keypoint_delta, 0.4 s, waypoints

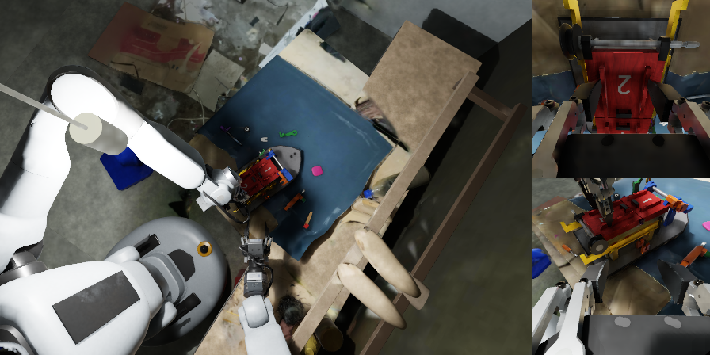R -30 982 -37, -1 56 83, 100 -1 2, 59. L -87 1010 97, 13 99 9, -58 0 81, 55. Camera 1087, 0 99 13, 100 0 0

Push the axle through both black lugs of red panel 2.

R500500499495501501504501501 L502499499519501473477502530
